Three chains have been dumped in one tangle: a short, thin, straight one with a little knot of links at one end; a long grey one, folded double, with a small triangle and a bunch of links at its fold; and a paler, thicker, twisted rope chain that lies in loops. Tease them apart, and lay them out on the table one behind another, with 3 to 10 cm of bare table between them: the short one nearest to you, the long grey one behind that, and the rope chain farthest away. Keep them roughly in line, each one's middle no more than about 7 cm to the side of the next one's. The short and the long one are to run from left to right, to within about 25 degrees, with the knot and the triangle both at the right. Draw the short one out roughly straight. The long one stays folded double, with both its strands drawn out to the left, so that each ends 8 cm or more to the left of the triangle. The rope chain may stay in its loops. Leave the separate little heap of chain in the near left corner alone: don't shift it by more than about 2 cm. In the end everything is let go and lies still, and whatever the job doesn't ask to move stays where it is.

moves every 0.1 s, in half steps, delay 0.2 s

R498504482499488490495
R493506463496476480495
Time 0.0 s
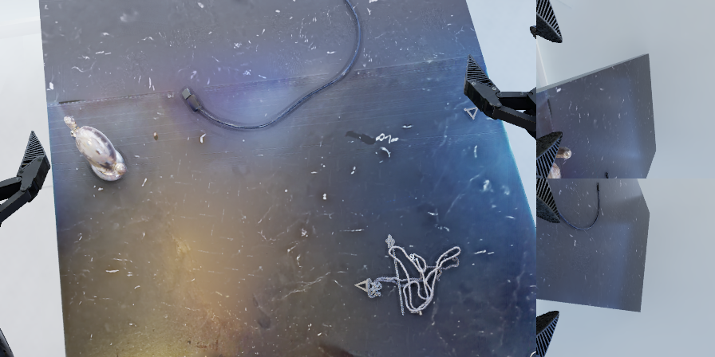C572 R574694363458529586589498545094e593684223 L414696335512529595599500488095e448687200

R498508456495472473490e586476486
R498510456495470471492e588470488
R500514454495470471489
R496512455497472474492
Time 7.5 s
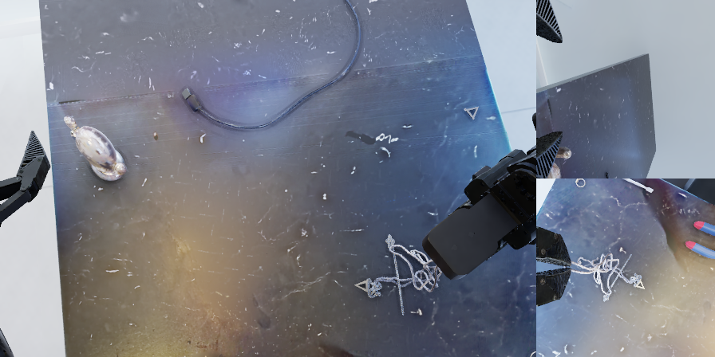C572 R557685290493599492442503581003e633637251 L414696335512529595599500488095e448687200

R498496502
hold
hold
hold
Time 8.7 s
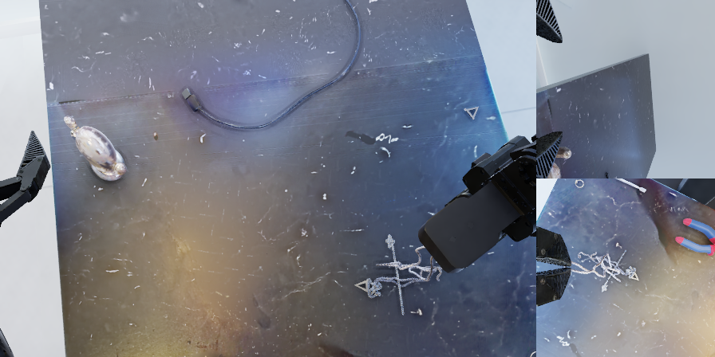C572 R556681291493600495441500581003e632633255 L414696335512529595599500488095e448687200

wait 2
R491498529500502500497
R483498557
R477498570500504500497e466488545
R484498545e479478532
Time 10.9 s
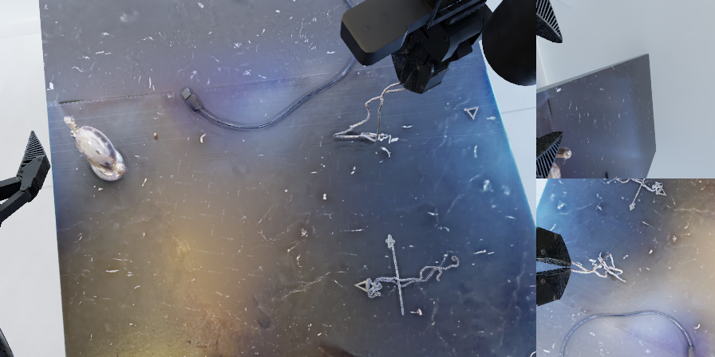C572 R542683341495600497449500586003e604623279 L414696335512529595599500488095e448687200

R508564517
R514572503
R518574500
R522574500
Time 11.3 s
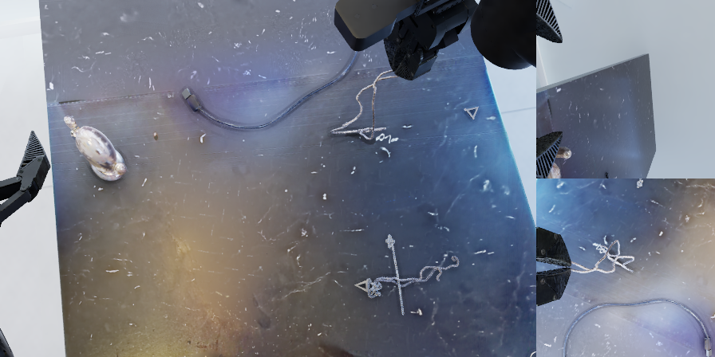C572 R544693347495600498450500587003e600624281 L414696335512529595599500488095e448687200

R524570498
R532566499
R540568502
R536558499
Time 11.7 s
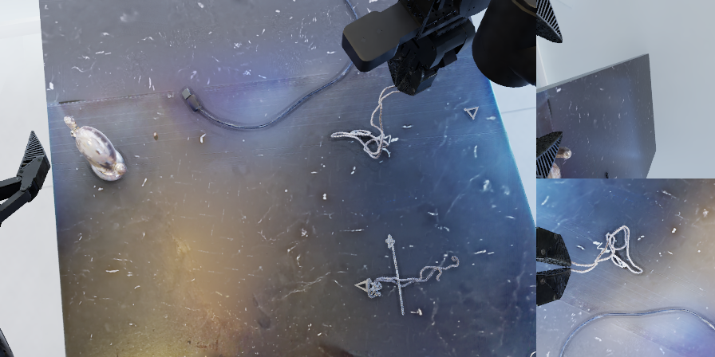C572 R548706348495600498449499586003e600628280 L414696335512529595599500488095e448687200

R536556499
R538562504
R540558502
R532548497
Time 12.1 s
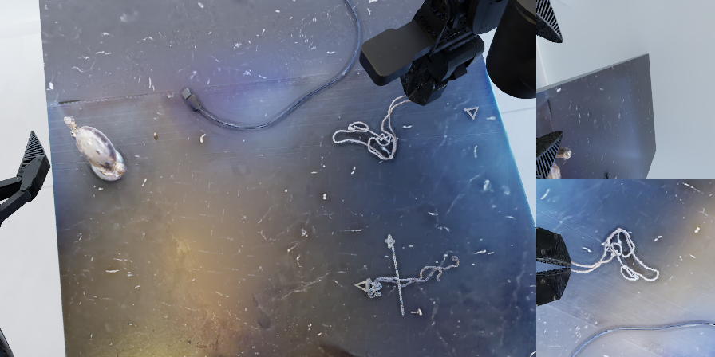C572 R555717349495600498449499586003e601632278 L414696335512529595599500488095e448687200

R514528497500502498520
R506514497500502498520
R498506496498500500516
R500506498498500500507
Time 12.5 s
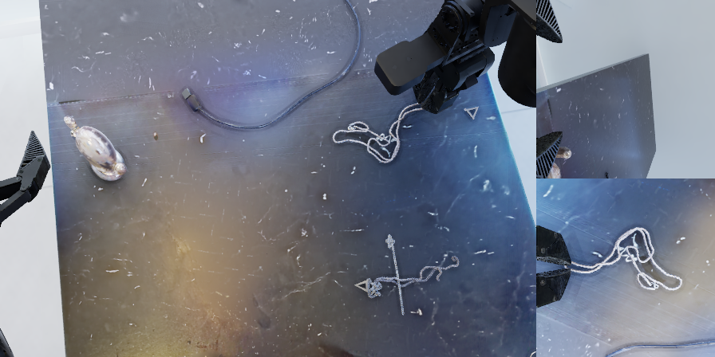C572 R559722349496600498450500587015e601634278 L414696335512529595599500488095e448687200

R500504498
R498504498
R498504498
R498502498
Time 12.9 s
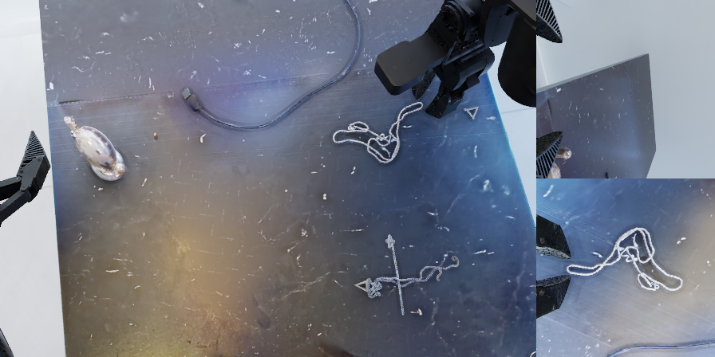C572 R559722349496600497450500587021e602634278 L414696335512529595599500488095e448687200

R497466490500496500500
R496428482500494500500
R495438473500480502500
R491468463500468504500
R491492447496464502500
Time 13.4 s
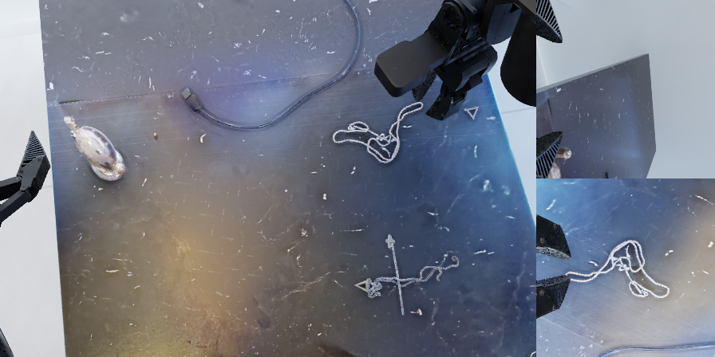C572 R557714345496600496444501583021e606631277 L414696335512529595599500488095e448687200

R492496441496464502500
R490498441498464502500
R492500439496464502500
R492502437496464502500
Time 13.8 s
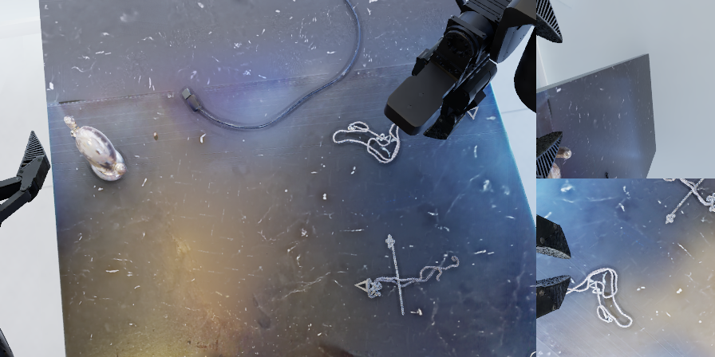C572 R554713332495600492421501562021e612630274 L414696335512529595599500488095e448687200

R492502439496464502500
R490502439496462502500
R490500441496462500500
R492502441496464500496
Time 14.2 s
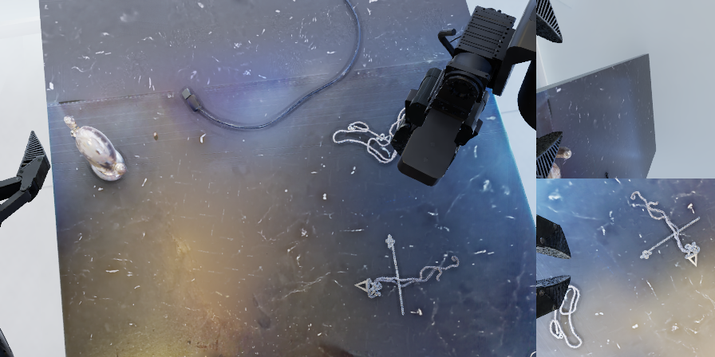C572 R551713320496599488409502541021e614629272 L414696335512529595599500488095e448687200

R489502443498464502500
R490508441498466502500
R489512443496472502500
R491512451496478502500
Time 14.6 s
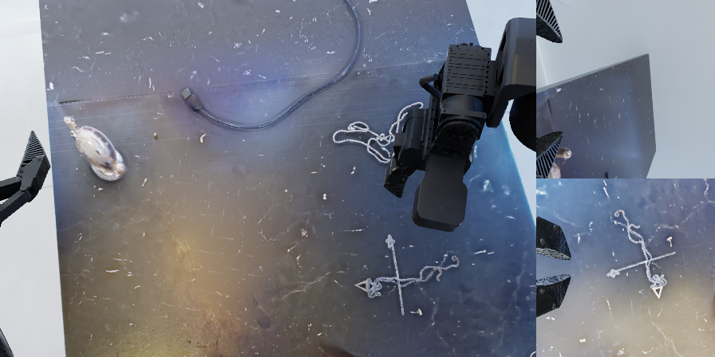C572 R548713308499599485401501515018e615630272 L414696335512529595599500488095e448687200

R494510461498482500500
R495510467500484500500
R497510474500488500500
R498508478498490500500
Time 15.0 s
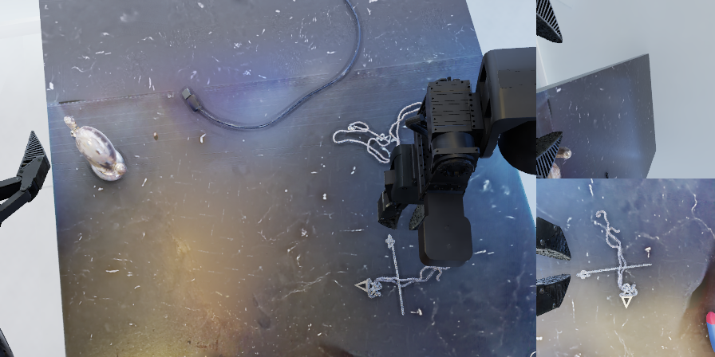C572 R546716299501599484400501500018e616631271 L414696335512529595599500488095e448687200

R500506482498492500500
R497506486500494500500
R495504485500494502500
R495504485500492502500
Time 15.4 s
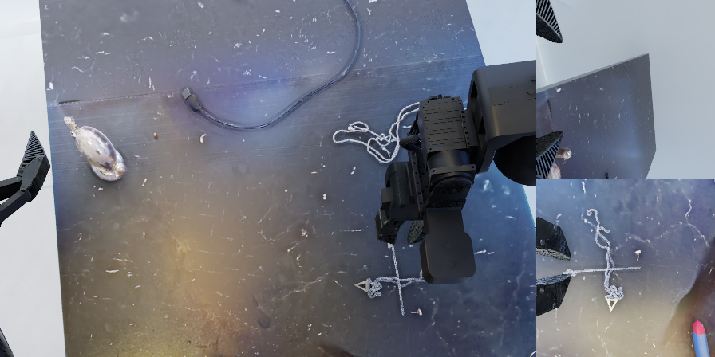C572 R546717296502599483400501496018e616631271 L414696335512529595599500488095e448687200

R499506486500492500500
R501504490
R500502496
hold
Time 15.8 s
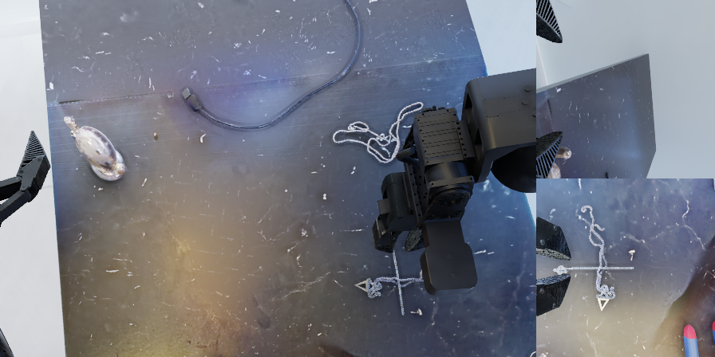C572 R545718293502598483400500492018e616632271 L414696335512529595599500488095e448687200

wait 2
R500506498
R498512498
R498510498
R500512500
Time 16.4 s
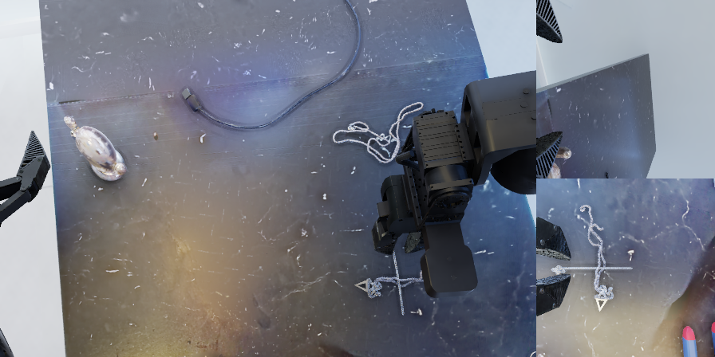C572 R545719293502599483400500491018e616632271 L414696335512529595599500488095e448687200

R500514500
R500512498
R498512500
R500514500
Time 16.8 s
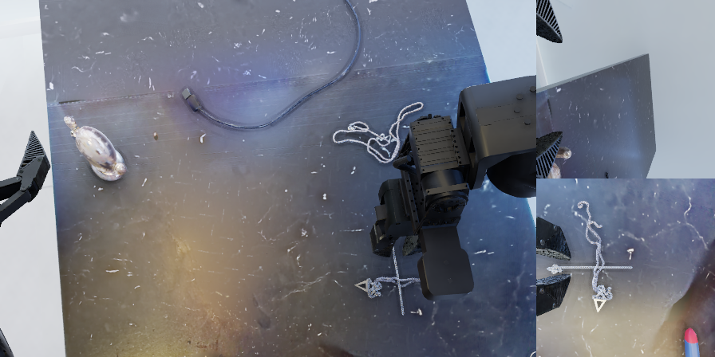C572 R545721292502598483400500491018e615633271 L414696335512529595599500488095e448687200

R500510500
R500506500
R500506500
R500506500
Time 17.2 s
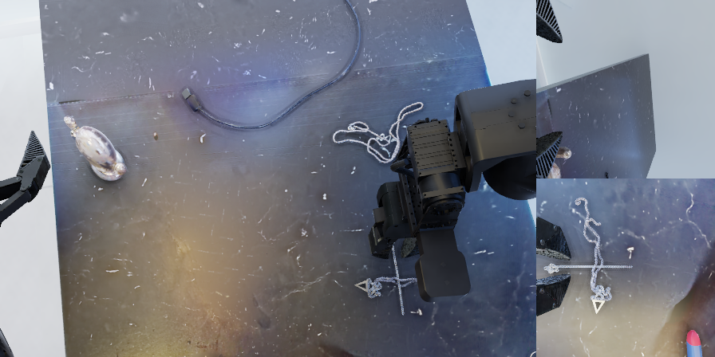C572 R545723292502598483400500491018e615634271 L414696335512529595599500488095e448687200

R500506502
R500504502
R502504500
R500500500
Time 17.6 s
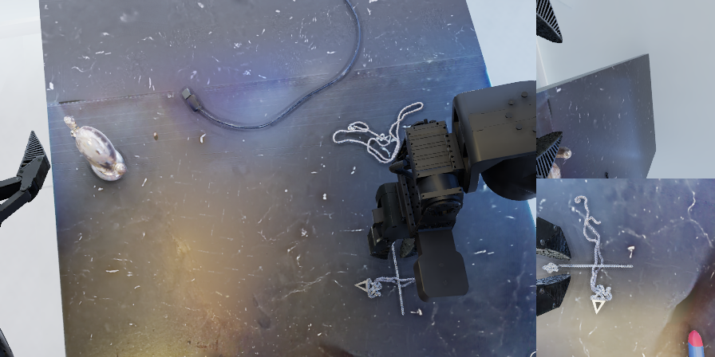C572 R545724293502598483400500491018e614634271 L414696335512529595599500488095e448687200

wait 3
R500500500500500500482
R500500500500500500482
R500502500500500500488
R500498500
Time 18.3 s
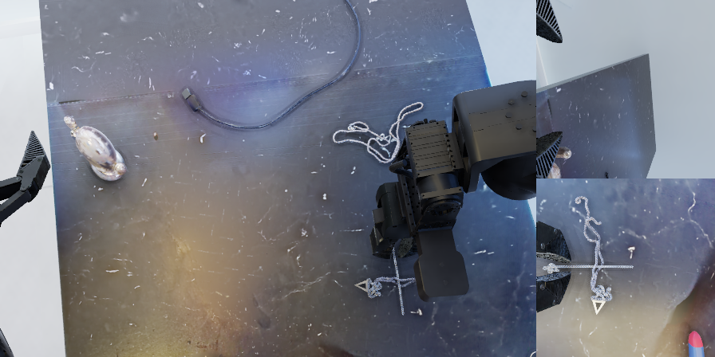C572 R545724293502599483400500491001e614634271 L414696335512529595599500488095e448687200

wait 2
R499492528
R497486554500502500499
R493478570
R489472569502504500499
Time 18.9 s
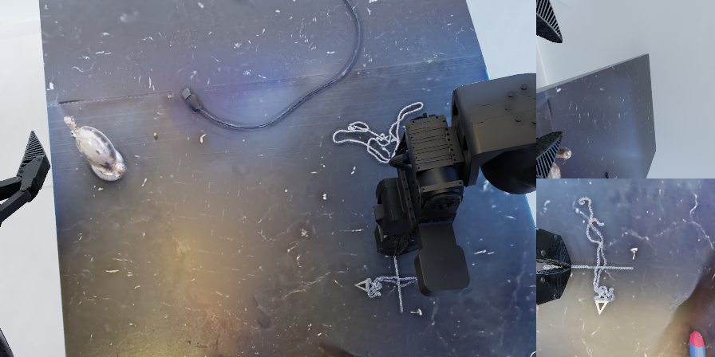C572 R545723297502598482400500491001e612634272 L414696335512529595599500488095e448687200

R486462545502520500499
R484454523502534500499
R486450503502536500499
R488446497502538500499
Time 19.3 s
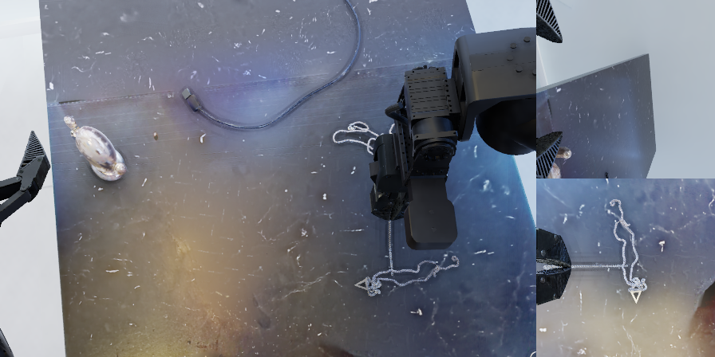C572 R542716305500598482400501505001e610631275 L414696335512529595599500488095e448687200

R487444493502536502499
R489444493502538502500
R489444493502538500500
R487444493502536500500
